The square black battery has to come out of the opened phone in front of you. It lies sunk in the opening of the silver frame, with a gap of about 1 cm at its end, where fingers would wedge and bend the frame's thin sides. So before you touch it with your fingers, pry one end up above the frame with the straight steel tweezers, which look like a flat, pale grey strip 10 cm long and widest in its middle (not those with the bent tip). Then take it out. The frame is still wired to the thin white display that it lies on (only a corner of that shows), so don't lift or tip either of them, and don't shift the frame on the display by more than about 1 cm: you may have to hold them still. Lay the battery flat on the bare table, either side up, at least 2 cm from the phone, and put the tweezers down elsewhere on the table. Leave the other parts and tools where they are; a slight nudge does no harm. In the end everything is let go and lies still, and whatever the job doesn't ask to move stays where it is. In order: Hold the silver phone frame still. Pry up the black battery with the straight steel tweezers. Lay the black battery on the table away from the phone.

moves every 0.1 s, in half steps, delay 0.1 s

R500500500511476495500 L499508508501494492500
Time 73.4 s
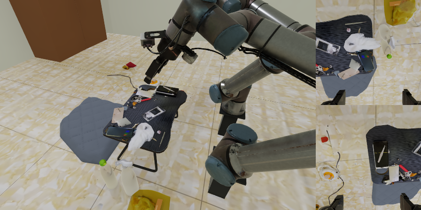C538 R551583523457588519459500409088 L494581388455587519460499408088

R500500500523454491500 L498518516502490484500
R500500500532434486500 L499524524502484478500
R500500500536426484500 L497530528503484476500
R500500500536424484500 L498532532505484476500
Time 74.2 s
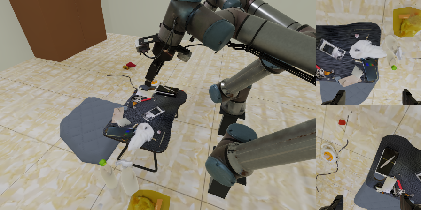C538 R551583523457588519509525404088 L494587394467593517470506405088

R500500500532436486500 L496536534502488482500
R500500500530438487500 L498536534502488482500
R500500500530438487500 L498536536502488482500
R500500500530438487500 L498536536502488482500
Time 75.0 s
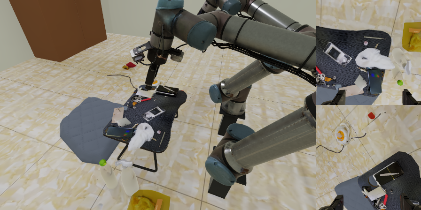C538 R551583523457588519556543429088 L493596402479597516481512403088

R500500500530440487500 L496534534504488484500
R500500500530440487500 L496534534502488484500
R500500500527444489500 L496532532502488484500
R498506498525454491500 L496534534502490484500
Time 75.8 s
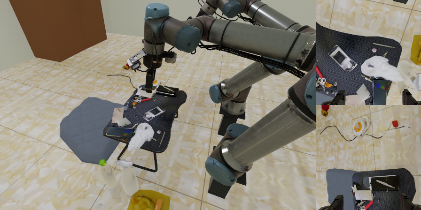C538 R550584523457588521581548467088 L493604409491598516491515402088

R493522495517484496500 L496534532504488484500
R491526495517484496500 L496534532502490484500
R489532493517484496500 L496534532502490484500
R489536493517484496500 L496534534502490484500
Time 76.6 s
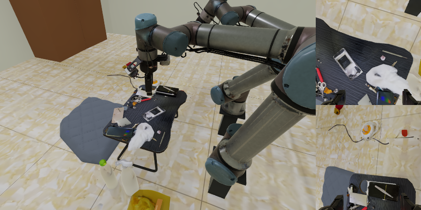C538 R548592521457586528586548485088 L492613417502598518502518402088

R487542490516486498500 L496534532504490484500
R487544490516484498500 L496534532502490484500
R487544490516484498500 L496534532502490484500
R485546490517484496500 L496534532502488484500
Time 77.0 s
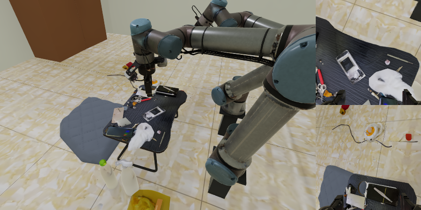C538 R546597520456584531587548493088 L492617421508598519508518402088

R485546490517484496500 L496536532502488484500
R489536493514488498500 L497528524501490488500
R489538493512488497500 L497528524501492488500
R489538495514488498500 L497528524503492488500
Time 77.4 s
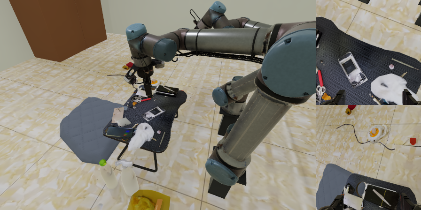C538 R544602519455583534588547502088 L492621424513597520513518403088

R487542492515486496500 L497530528503490488500
R487544492517486496500 L497534530504490486500
R485546492517486496500 L499536530502490486500
R485548492517486496500 L499536530502490484500
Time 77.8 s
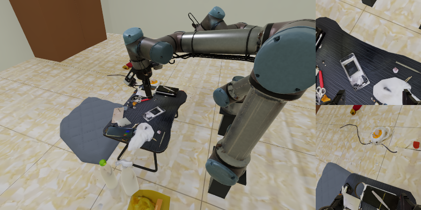C538 R543607519455581536589545509088 L491624427517596522518519403088

R489538493512488497500 L499528524501492488500
R489538493512488497500 L497528524501492488500
R489538493512488497500 L497528524501490488500
R487542494515486496500 L497532526502490486500
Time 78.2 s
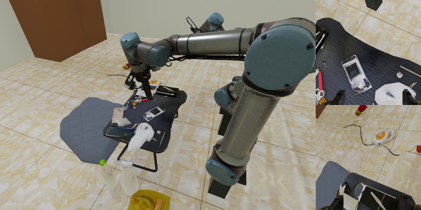C538 R541611518454580539588544516088 L491628430522595523522518404088

R487544494515486496500 L497534528504490484500
R487546492517486496500 L497536530504490484500
R487548492517484496500 L497536530504490484500
R489538493512488497500 L497528524501492488500
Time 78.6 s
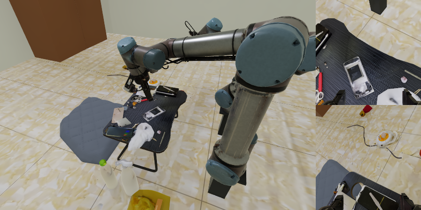C538 R540616517453578541588541524088 L491632433527593525527518405088

R489538495512488497500 L497530524501490488500
R489540495512488497500 L497530524501490488500
R487542494514486498500 L499534526502490486500
R487546494517486496500 L499536526502490486500
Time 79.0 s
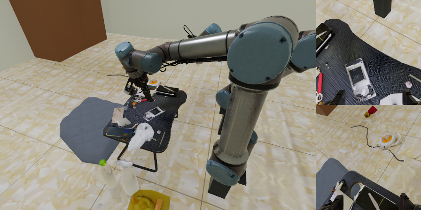C538 R538621516451576543587538531088 L491636436530592526531517407088

R487546492517486496500 L499536528504490484500
R487548492517486496500 L499538528504490484500
R489538495512488497500 L498530522503492488500
R489538495512488497500 L498530522501492488500
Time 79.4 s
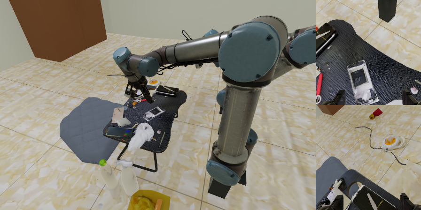C538 R537626516450574545586535538088 L491640439535589529536516408088

R489538495512488497500 L498530522501490488500
R489542495515486496500 L499534524502490486500
R487546494517486496500 L499536526502490484500
R487548494517484496500 L499538526502490484500
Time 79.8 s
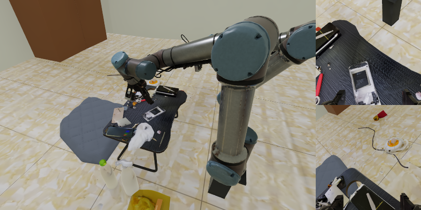C538 R535631515448572546584531545088 L491644442538587531540514410088

R487548494517484496500 L499538526502490484500
R491538495512488497500 L498530522501492488500
R491538495512488497500 L498532520503490488500
R491538495514488498500 L500532520503490488500
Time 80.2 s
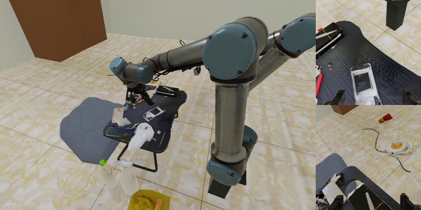C538 R534636515447570548581527551088 L491648445542584533544512411088

R488542497515486496500 L499536522504490486500
R486544496517486496500 L501540522502490484500
R486546496517486496500 L501542522502490484500
R486548496517486496500 L501542522502490484500
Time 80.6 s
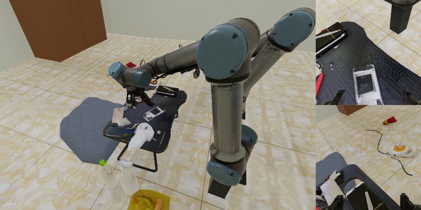C538 R532641515445568549579523557088 L491652447546582536549511413088

R490538497512488497500 L500532518501492488500
R490538497512488497500 L500532518501492488500
R490538497512488497500 L500534516501490488500
R488542497515486496500 L502538518502490486500
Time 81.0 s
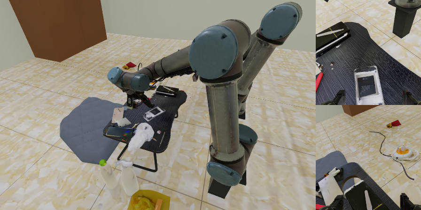C538 R531646514443565550576518562087 L491656450549579538552509415088

R488544497515486496500 L502540518502490486500
R488544499517486496500 L502540516502490484500
R490542499515486496500 L502538516502490486500
R490538499514488498500 L502536514502492486500
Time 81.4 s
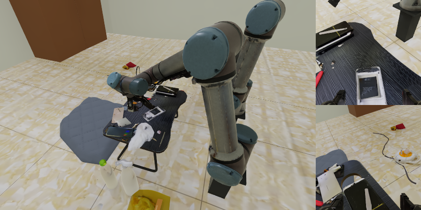C538 R529651514441563551573513568087 L491660452551576540556506417088

R492536499512488497500 L503534512501492488500
R492532499510490497500 L503532510501492490500
R494530499510490497500 L503528508501492490500
R494526501508492499500 L503526506501494490500
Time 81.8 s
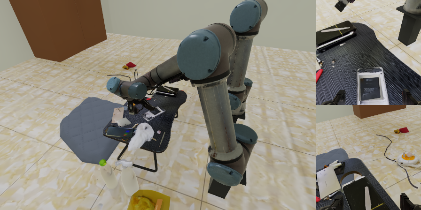C538 R528655514440561551569509571087 L492664453554573543559504419088

R494524501508492499500 L503524506501494492500
R494522501506494499500 L504522504501496492500
R496520502506494499500 L504520504501496494500
R496518502506494499500 L502518504501496494500
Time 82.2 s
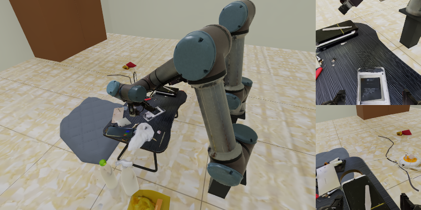C538 R528658514438560551567506574087 L492667454555571544561502421088

R496516502506494499500 L502516504501496494500
R498514502506496499500 L502514502501496494500
R498514502504496498500 L502514502
R498512500 L502512502
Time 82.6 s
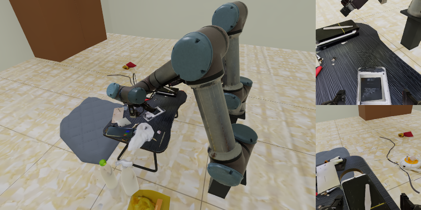C538 R527660515438559551566504575087 L492668454556570545562501421088

R498510500504496498500 L502512502
R498510500 L502512502500498496500
R498510500 L502510502
R498510500 L502510502
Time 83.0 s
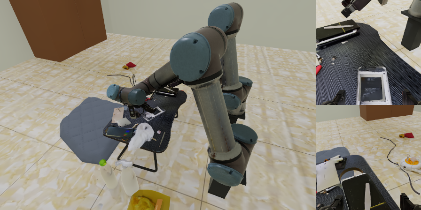C538 R527661515437558551565502576087 L492670455556569546562501422088

R498508502502498500500 L500510502500498496500
R498508502 L500510502
R498508502504496500500 L500510502
R498508502 L500510502500496496500
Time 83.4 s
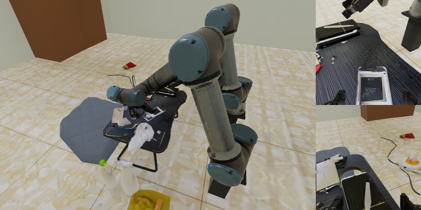C538 R527662515437558551564502577087 L493671455557568546563500422088

R498508502 L500508502
R498508500502498498500 L502508502
R498508500 L502508500
R498506500 L502506500
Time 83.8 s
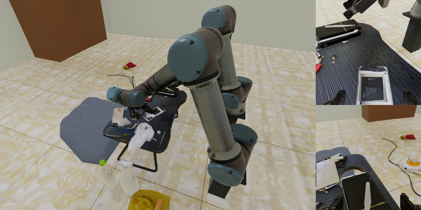C538 R526663515436558551563501577087 L493671455557567547564499423088

L500506500
L500504500
hold
hold
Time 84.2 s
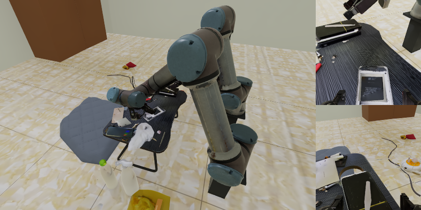C538 R526663515437558551563500577087 L493672455557567547564499423088

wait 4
R491502505502498500460 L507502505500500500467
R485504510502498500460 L513506510500500500467
R483504510502498500460 L515506512500500500467
R479506512 L518508516
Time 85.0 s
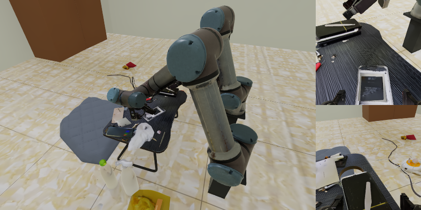C538 R525664516436557552563500578076 L493672456557567547564499423075

R479508512500500500460 L518510516500500500480
R477510511500500500466 L520512516500500500494
R479510512500500500479 L519512514
R479510512500500500478 L519512514
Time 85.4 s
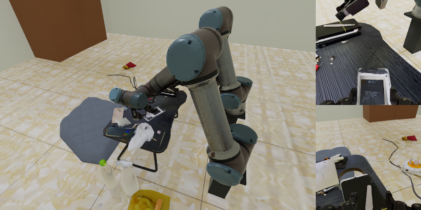C538 R522664517436557552563500578039 L495674458557567547564499423054

R481510512500500500488 L517510512
R483510510 L515510512
R487510509 L513510510
R489512507 L509512509
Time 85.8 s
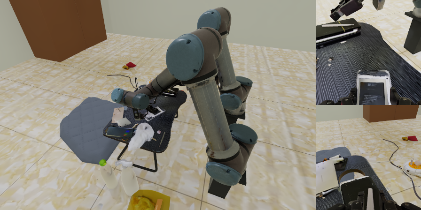C538 R520665518436557552562499578026 L497675459557567547564499423054

R491512505 L507512507
R491510505 L507510507
R493510505 L507510505
R494508503 L506508505
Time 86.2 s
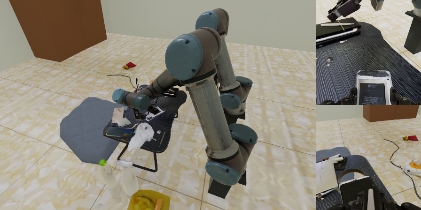C538 R519667519436557552562499578026 L498676460557567547564499423054

R494508503 L506508505
R494508503 L506508505
R496508504 L506506505
R496506504 L506506505
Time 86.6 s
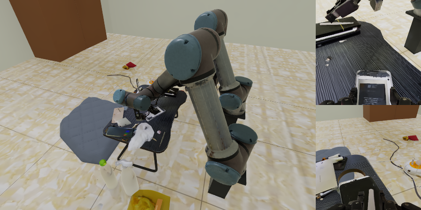C538 R518668519436557552562499578026 L499677460557567547564499423054

R496506504 L504506502
R496506504 L504506502
R496506504 L504506502
R496506504 L504506504
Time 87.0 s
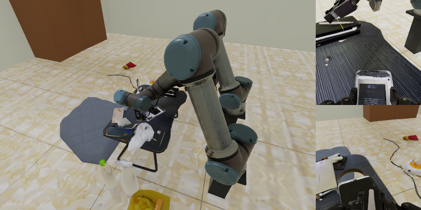C538 R518669520436557552562499578026 L499678460557567547564499423054

R496506504 L504506504
R496506502 L506506505
R496506502 L504506502
R498504502 L504504502
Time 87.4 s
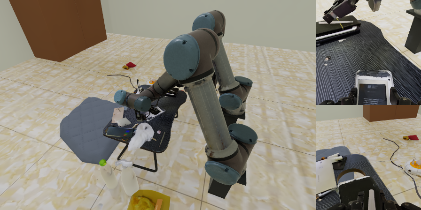C538 R517669520436557552562499578026 L500679461557567547564499423054

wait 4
R500502500 L500502502
L500504500
hold
hold
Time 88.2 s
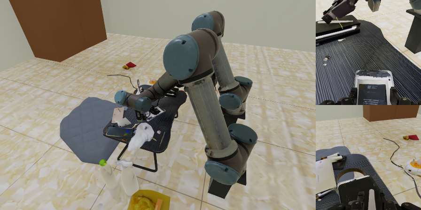C538 R517670520436557552563500578026 L500679461557567547564499423054

hold
hold
L500502500500502500500
R500502500
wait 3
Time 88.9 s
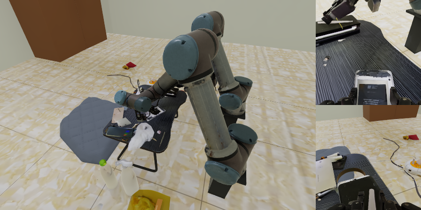C538 R517670520436557552563500578026 L500679461558567547564499423054

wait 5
L500504498
R500502500 L500504498
L500504498
L500504498
L500504498
L500504498
L500504498
L500504498
L500504498
L500504498
L500504498500500500500
L500504498
L500504498
L500504496
L500504496
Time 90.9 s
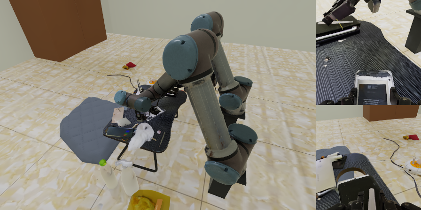C538 R517670520436557552563500578026 L500679461558567548564500423054

L500504496
L500504496
L500504496
L500504496
L500504496
R500502500 L500504496
L500504496
L500504496
L500504496
L500504496
L500504496
L500504496
L500504496
L500504496
L500504496
R500500500 L500504496
R500502500 L500504496
L500504496
L500504496
L500504496
L500504496
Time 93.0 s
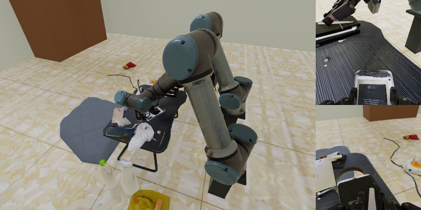C538 R517671520436557552563500578026 L500679461558567548564500423054

L500504496
L500504496
L500504496
L500504496
R500500500500500500474 L500504496
R500500500500500500474 L500504496
R500500500500500500474 L500504496
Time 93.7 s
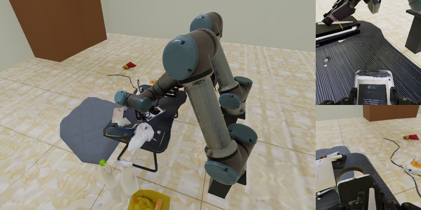C538 R517671520436557552563500578026 L500679461558567548564500423054

L500504496
R500500500500500500486 L500504496
R500500500500500500492 L500504496
R500500500500500500492 L500504496
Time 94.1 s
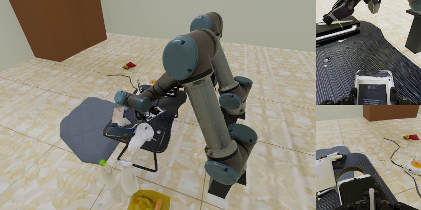C538 R517671520436557552562500578009 L500679461558567548564500423054

R500500500500500500492 L500504496
L500504496
L500504496
L500504496
L500504496
R500490496500494496492 L500504496
R499482492501486494492 L500504496
R500474482499476490492 L500504496
R499470474500468486492 L500504496
R500470468500466484492 L500504496
R500474462500464484492 L500504496
